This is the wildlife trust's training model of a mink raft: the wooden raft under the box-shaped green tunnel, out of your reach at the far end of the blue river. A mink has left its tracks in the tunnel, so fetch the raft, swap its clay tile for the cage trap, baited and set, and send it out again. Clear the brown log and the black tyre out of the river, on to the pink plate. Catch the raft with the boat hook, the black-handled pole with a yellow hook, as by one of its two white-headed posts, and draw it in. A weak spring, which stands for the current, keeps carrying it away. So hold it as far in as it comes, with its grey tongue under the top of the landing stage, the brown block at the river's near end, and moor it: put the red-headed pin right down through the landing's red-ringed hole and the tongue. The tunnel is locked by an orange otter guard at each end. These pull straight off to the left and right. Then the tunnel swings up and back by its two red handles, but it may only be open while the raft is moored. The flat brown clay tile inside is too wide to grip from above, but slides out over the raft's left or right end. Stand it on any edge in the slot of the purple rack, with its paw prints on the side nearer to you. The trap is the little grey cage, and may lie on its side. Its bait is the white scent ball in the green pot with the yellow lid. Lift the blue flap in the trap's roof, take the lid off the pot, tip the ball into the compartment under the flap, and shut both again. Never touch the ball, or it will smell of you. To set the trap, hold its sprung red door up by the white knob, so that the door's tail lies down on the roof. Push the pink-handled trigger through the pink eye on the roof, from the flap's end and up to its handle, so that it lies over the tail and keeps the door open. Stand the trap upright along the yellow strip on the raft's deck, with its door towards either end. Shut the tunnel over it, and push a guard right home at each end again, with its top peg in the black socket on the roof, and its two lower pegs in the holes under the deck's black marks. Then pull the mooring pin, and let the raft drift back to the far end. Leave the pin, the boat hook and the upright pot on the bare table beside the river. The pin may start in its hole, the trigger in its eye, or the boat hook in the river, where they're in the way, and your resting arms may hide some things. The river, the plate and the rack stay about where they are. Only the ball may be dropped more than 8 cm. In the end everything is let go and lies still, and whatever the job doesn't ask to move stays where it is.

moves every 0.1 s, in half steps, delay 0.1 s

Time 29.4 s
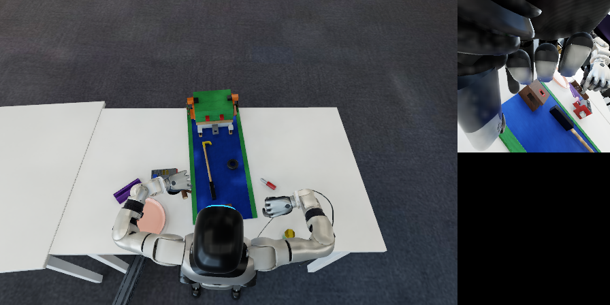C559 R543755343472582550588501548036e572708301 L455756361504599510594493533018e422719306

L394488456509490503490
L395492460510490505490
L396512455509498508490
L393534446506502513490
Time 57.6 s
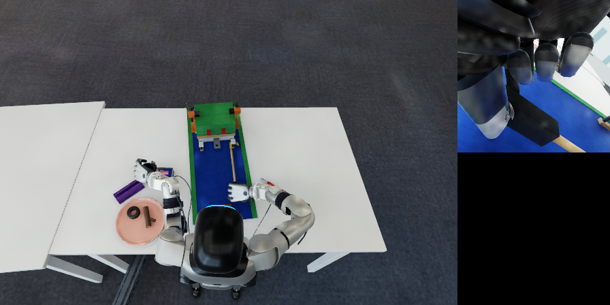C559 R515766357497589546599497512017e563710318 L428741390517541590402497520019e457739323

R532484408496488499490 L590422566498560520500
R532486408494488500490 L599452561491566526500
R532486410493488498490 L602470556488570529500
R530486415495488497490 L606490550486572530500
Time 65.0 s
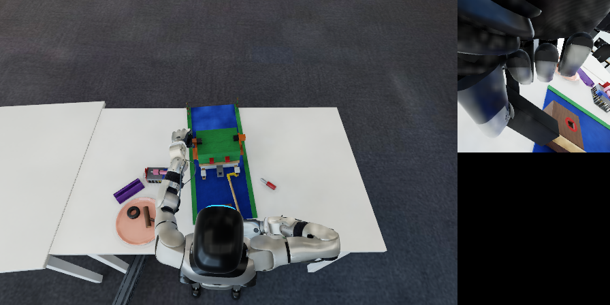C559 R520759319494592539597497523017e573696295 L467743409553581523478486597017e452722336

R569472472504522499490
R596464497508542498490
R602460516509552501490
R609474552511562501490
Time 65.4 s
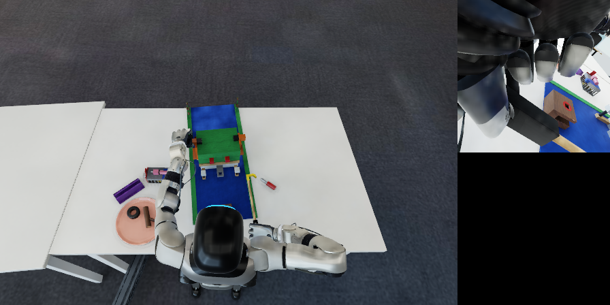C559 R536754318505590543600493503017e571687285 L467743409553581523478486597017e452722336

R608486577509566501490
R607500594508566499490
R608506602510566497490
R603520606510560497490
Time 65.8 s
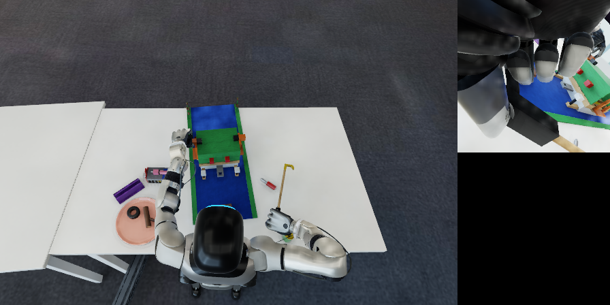C559 R552753332520588543594495466017e571688286 L467743409553581523478486597017e452722336

R599528607510554497490
R589534602509544495490
R581536598508538493490
R572536588506530494490
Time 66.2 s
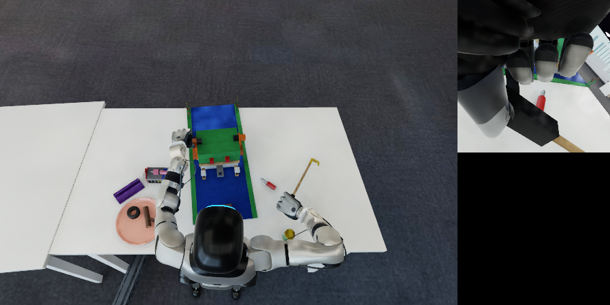C559 R564762350530587539583496445017e573697295 L467743409553581523478486597017e452722336

R565534580507526496490
R559532567507524496490
R555530560509522495490
R543526537507516496490
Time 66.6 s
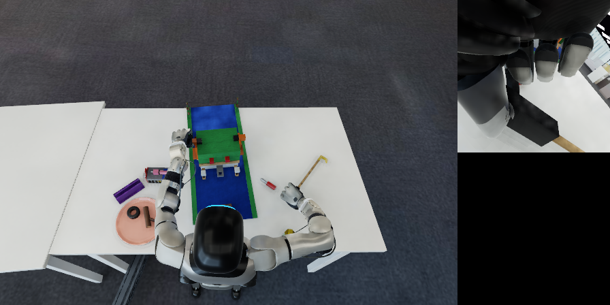C559 R570771361535586536577496436017e571707305 L467743409553581523478486597017e452722336

R533522519505510496490
R526508511505508496490
R519500507503506497490
R515498502501506497490
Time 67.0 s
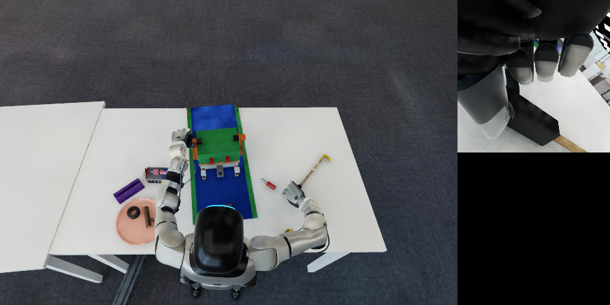C559 R572774364536585538575497434017e569712308 L467743409553581523478486597017e452722336

R515498502
R515498502
R515498502
R511498501
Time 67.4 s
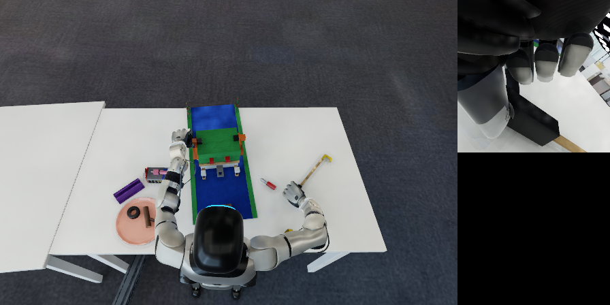C559 R573774364537585538575497433017e569712308 L467743409553581523478486597017e452722336

R508498499
R504498501
hold
hold
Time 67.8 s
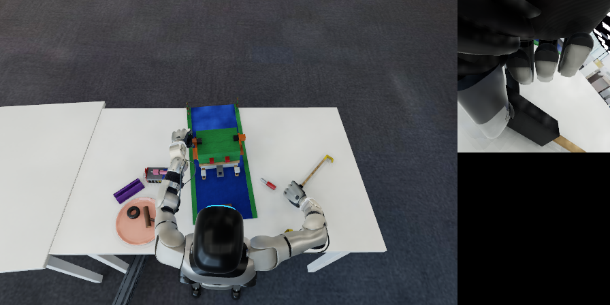C559 R574774364538585537574496432017e569712308 L467743409553581523478486597017e452722336

hold
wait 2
R500498500500500500520 L500502494
R500498500500500500520 L500502485
R498488501499500503513 L502500474
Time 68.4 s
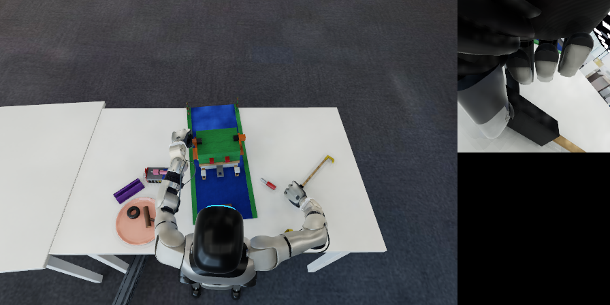C559 R575774364539585537573496432028e570711308 L467743408554581524478486597017e452723335

R492478502500502506500 L504500465
R489456504501506510500 L506500454
R483440507500508515500 L506500446
R469424514500524534500 L507502437
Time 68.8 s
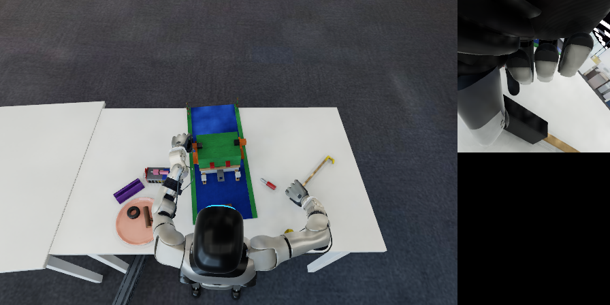C559 R575767364538586535570498429029e571707305 L468743401554581524478486597017e448728330

R455420518497538551500 L508502432
R448432521497548564500 L510502426
R446448521498550568500 L510502419
R452470521500552567500 L509502415
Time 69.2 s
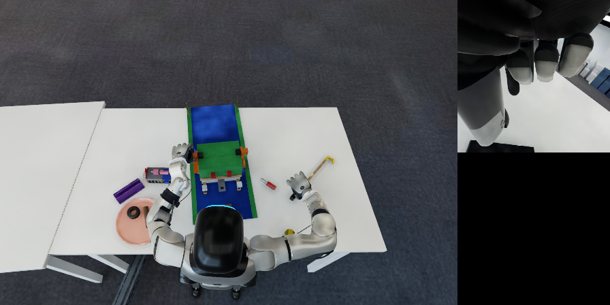C559 R570755366517595524546514412029e572701302 L470743389554581524478486597017e443733324

R458484520500554565500 L509502415
R462492520499554563500 L510502419
R460492521498554566500 L509504422499498503490
R460496521498554566500 L507504437
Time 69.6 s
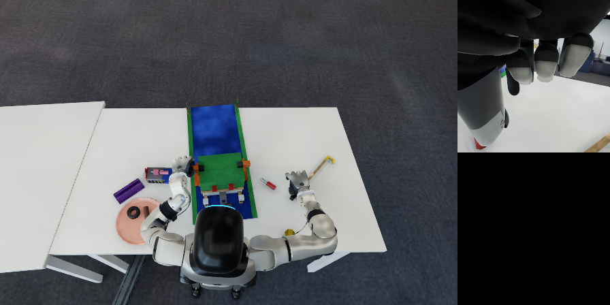C559 R564754369488597522506523403029e572702302 L471743374553581524478486597017e440736318

R460498521498554566500 L506502452
R460518521499554563500 L504504473
R460534521499554563500 L502504487
R460560521499554563500 L500504494
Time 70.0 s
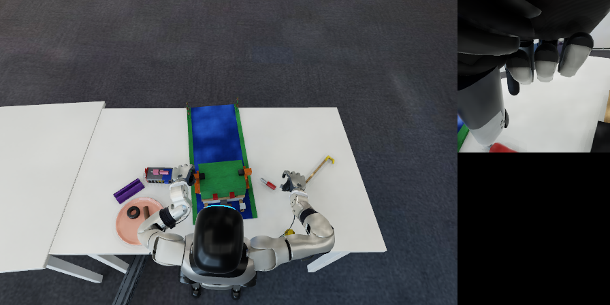C559 R557758371460587527466514407029e571708304 L472743369552582524478486597017e438736316

R465576524498556561500 L499504496
R483550518501538537500 L499504496
R498512513503520516500 L499504498
R503490510505504503500 L499506498
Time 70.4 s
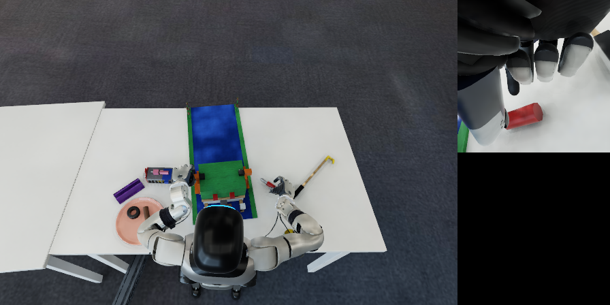C559 R553769373447576538442500418029e568717307 L472743369552582524478486597017e438736316

R495492506 L499506496
R495492506 L499504496
R493494504 L499504498
R495494504 L499506498
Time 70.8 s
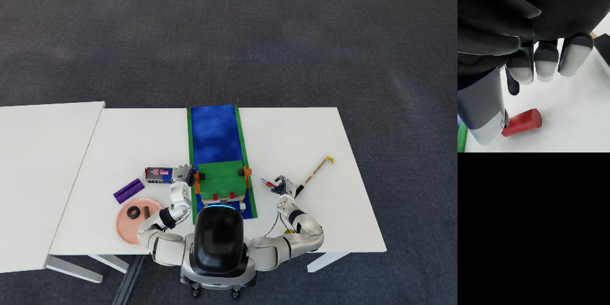C559 R553768374446575538442500419029e568717307 L472743369552582524478486597017e438736316

R497496503 L499506498
L499506498
L499504498
R498504501 L497504497
R498510501500502500500 L498506494
R500524500 L498504492
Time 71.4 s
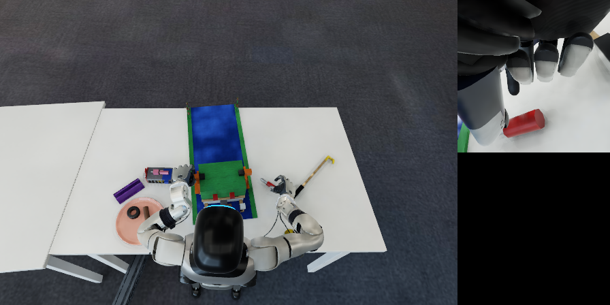C559 R552768374445574538442500418029e568718308 L472743368552582524478486597017e438736315

R504536499499504498500 L497504490
R503538497 L497504490
R505536496 L498504494
R505522496 L496504495
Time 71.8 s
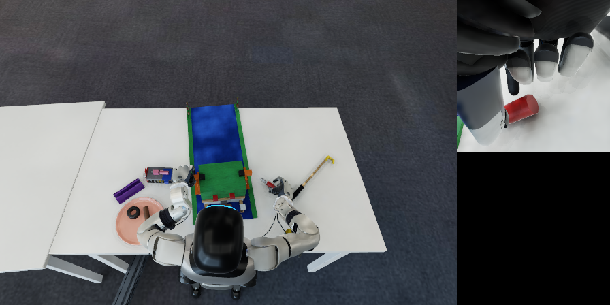C559 R552774374446574540440499420029e566721308 L472743368552582524478485597017e438736315

R503512497 L496504495
R501506496 L496504495
R501506496 L496504495
R499506496 L496504495
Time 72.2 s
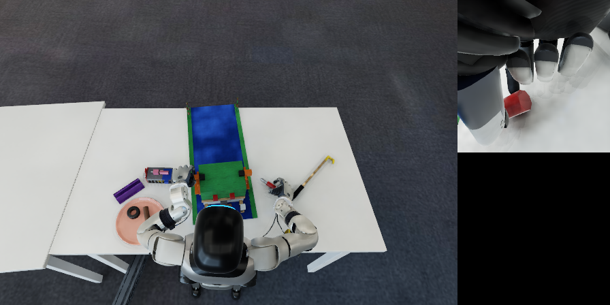C559 R553775375446574540440500420029e565722309 L472743368552582524478485597017e438736315

R499506496 L496504495
R499504496 L496504495
R499504496 L496504495
L496504495
L496504495
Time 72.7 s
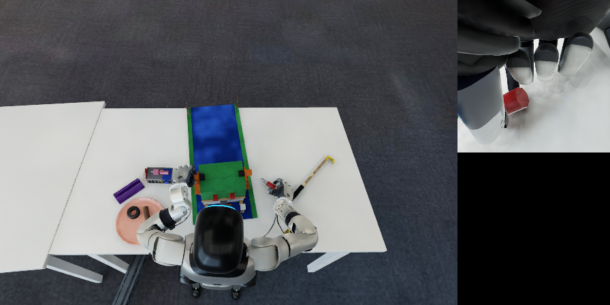C559 R553775374446575539441500420029e565722309 L472743368552582524478485597017e438736315

L496504495
L496504495
R500500500500500500468 L497504497
R500500500500500500468 L495504497
R500500500500500500486 L495506497
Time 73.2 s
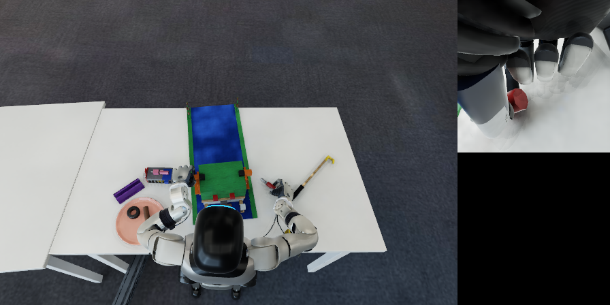C559 R553775374446575539441500420017e565722308 L472743368552582524478485597017e438736315

R500500500500500500486 L495504497
R500500500500500500486 L495504497
L495504497
L495504497
L495504497
L495504497
L495504497
L495504497
L495504497
L495504497
L495504497
R500490500 L496504499
R502478499502498499490 L496504501
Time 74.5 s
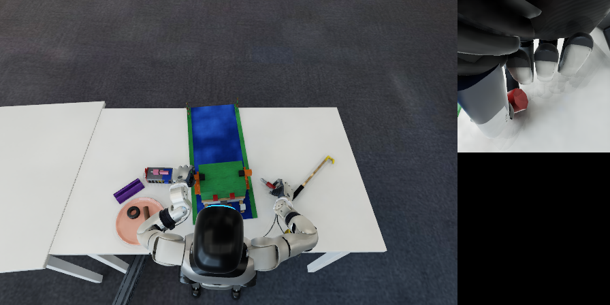C559 R553775374447575539441500420017e566721308 L472743368552582524479485597017e438736315

R501458497503496497490 L496506501
R498440501505494496490 L496506499
R496412495510488491490 L496506499
R495390491513482488490 L496504499
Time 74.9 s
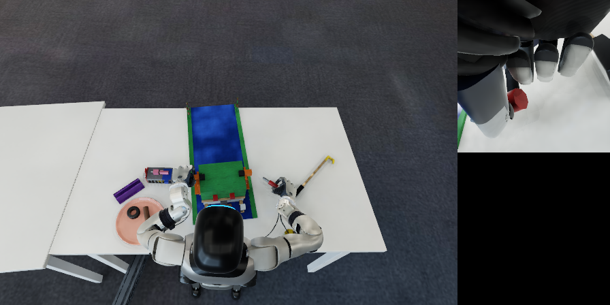C559 R555766373449577539444505417017e569714305 L472743368553582524479486597017e438736315

R491374486515474483490 L496504499
R486368483515470481490 L496504499
R486364481516466478490 L496504499
R488362481518466478490 L496504499
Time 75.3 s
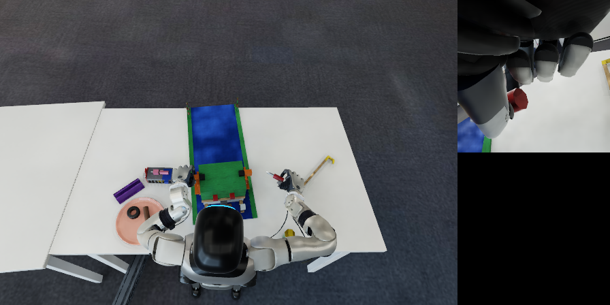C559 R556743370454580539458519411017e572700298 L472743368553582524479486597017e438736315

R483370480521462472490 L496504501
R478378478523456467490 L498504501
R467406477526450462490 L498504501
R463428476529446459490
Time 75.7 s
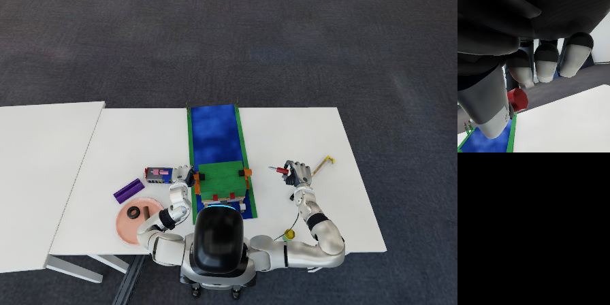C559 R554721366460582540485538408017e572689290 L472743368553581524478486597017e438736315

R457458476530446457490
R457472476532446456490
R457484476532448456490
R459492475532448454490
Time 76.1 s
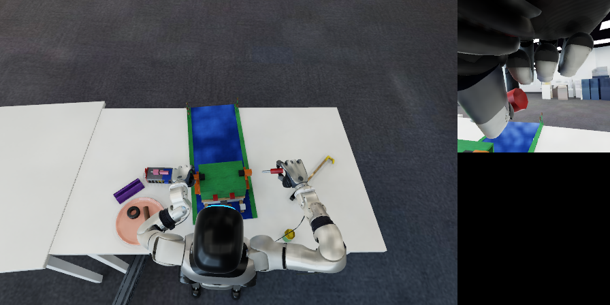C559 R546716361467584544527553419017e571686287 L472743368553581524478486597017e438736315

R459496477534448454490
R459496477534448454490
R457496478534448454490
R455498477534448454490
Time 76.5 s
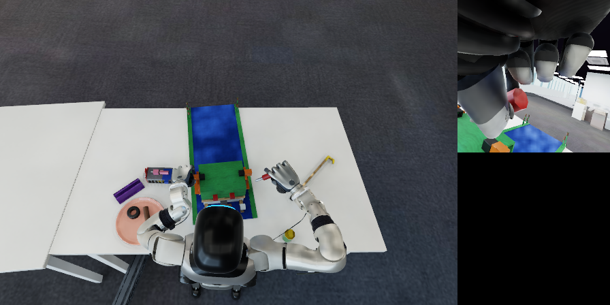C559 R538716357475583551564553445017e571687287 L472743368553581524478486597017e438736315

R448508476534448454490
R444516476532448456490
R434538477532448456490
R428554477533450458490
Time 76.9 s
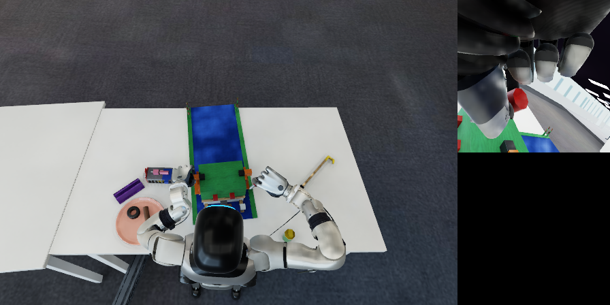C559 R528719352479578559590539479017e572689291 L472743368553581524478486597017e438736315

R419576477532456461490
R419592477528460464490
R418598480528464468490
R421598483526466469490
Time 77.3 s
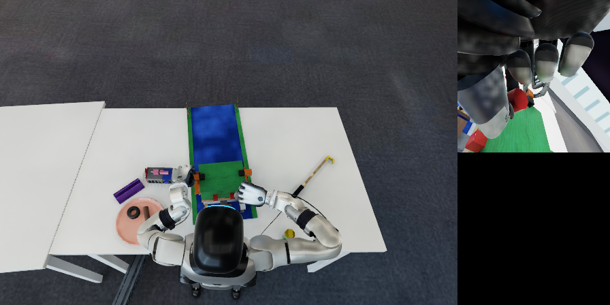C559 R513735347478573565597520511017e572699300 L472743368553581524478486597017e438736315

R428592485524470471490
R436588484521472472490
R466558492513486481490
R489528497507494489490
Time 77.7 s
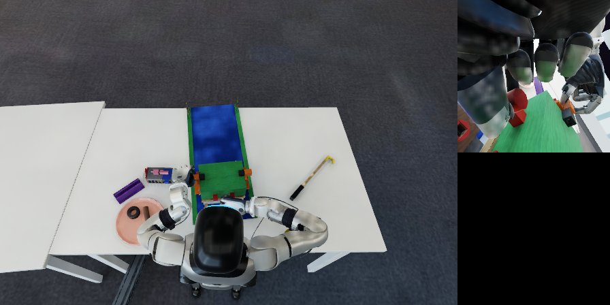C559 R501750344476568570595503530017e569710309 L472743368553581524478486597017e438736315

R503506501
hold
R497498499
R497498497
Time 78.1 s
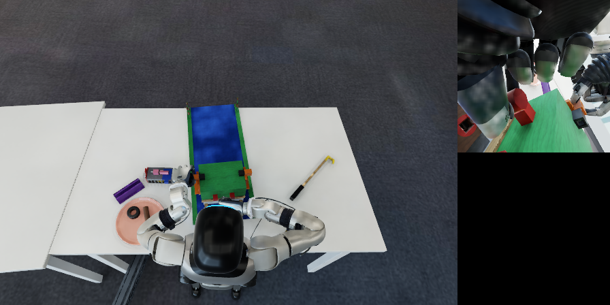C559 R501751345478567571596500530017e568712310 L472743368553581524478486597017e438736315

R497498499
R497498499
R497498499
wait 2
R497504499501498497490
R497510499505496494490
R500516500506496492490
R503520503504498492490
R505520503
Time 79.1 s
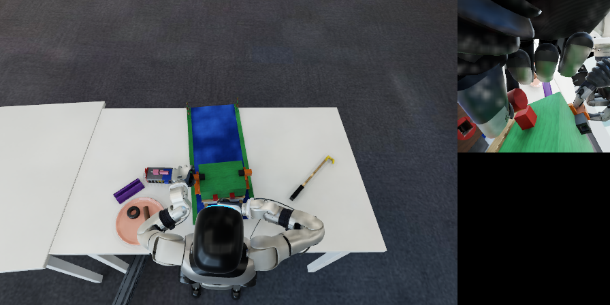C559 R500753344477566572595498532017e568713311 L472743368553581524478486596017e438736315

R505520503
R507522502
R508528499
R510532497496500495490
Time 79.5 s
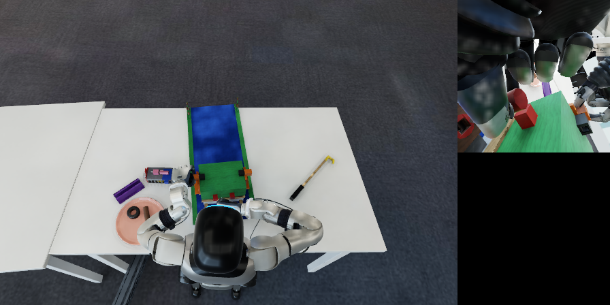C559 R499753345475564573595500532017e567714311 L472743368553581524478486596017e438736315

R509534495496500493490
R511540494495502491490e496502508
R500500500500500500490
R500500500500500500490
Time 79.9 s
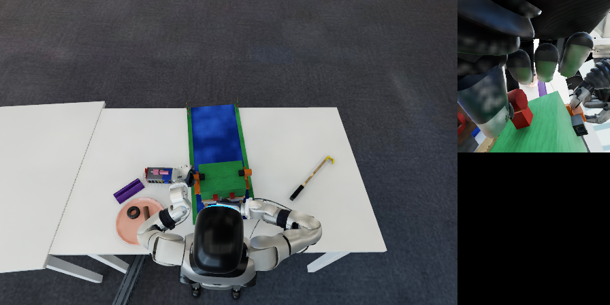C559 R498753346473560575594501533017e567715312 L472743368553581524478486596017e438736315

R503506497
R504510499
R506510498
R506508498
R507506496
R511500494498502494490
R515494493498504494490
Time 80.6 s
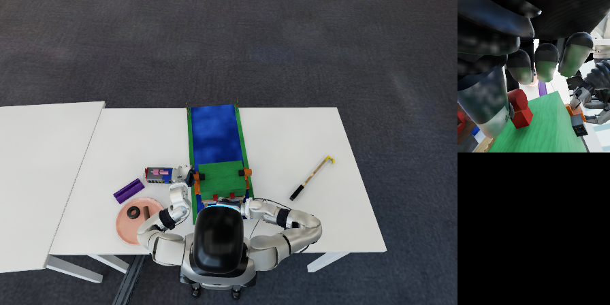C559 R499753346474560575594500533017e567714312 L472743368553581524478486596017e438736315

R516498491501504491490
R514502491505504490490
R506500494506502494490
hold
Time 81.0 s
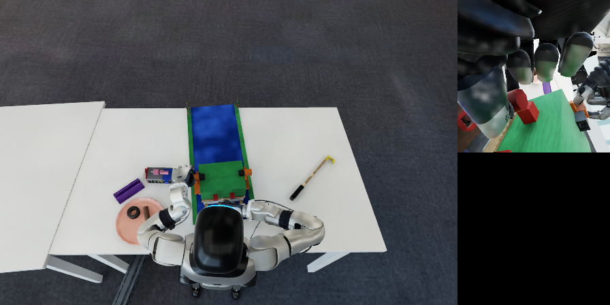C559 R502753345479561576595495530017e568712310 L472743368553581524478486596017e438736315

hold
hold
hold
hold
